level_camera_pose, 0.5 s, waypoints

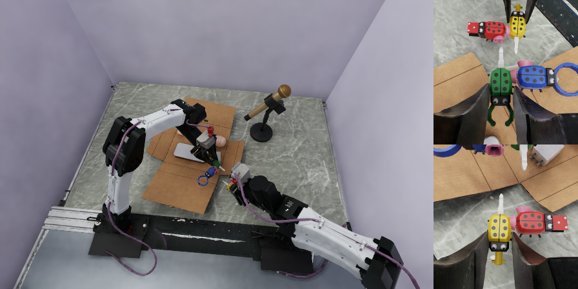R 84 828 317, -61 52 59, 66 -7 74, 26. L 7 792 415, 69 41 -59, -65 0 -76, 26. Camera 924, 2 85 53, 100 -2 0
R521707329439552559566493574026 L502698354569541441435500424026

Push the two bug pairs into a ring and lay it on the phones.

R517699331433543560565495576000 L502698354569541441435500424000
